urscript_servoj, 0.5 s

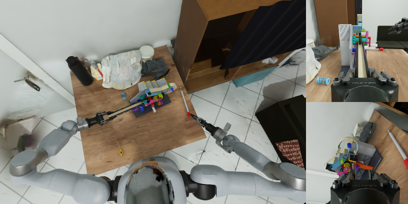R joints -41 -10 -49 113 133 -1 -41, 380 -294 173, 72 65 -26, 2 -38 -92, 33. L joints -27 -14 112 -87 -78 -37 48, 436 233 139, 33 -91 -26, -94 -34 1, 36. Camera 78 -21 1264, 36 -2 -93, -8 -100 -1
servoj([-0.7130, -0.1761, -0.8605, 1.9747, 2.3159, -0.0237, -0.7146]) # right
rq_move(173) # right
servoj([-0.4750, -0.2495, 1.9616, -1.5153, -1.3667, -0.6519, 0.8394]) # left
rq_move(165) # left

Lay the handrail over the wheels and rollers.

rq_move(172) # right
servoj([-0.3882, -0.2773, 1.8435, -1.5511, -1.3260, -0.6009, 0.7658]) # left
rq_move(255) # left
